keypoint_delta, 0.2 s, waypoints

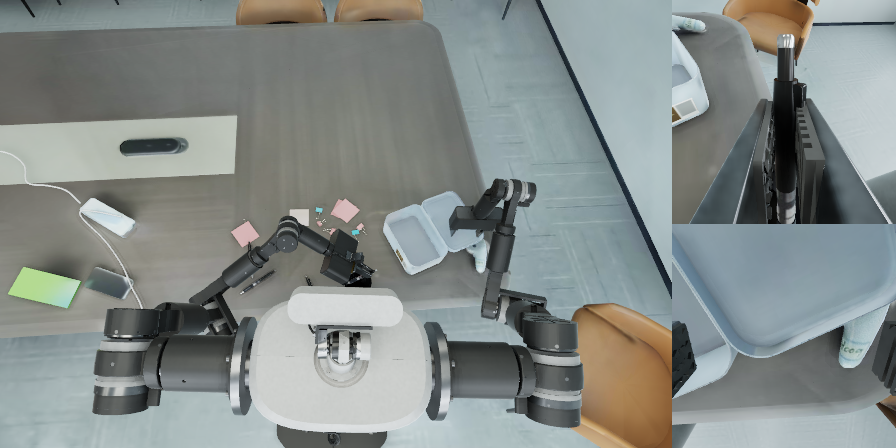R 454 1196 589, 0 100 3, 100 0 -2, 80. L 115 1136 423, 81 52 -28, -23 -16 -96, 9. Camera 1345, 2 89 46, 100 -2 0

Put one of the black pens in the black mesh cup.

R500500500500500500500500500 L504507493510487505508481488
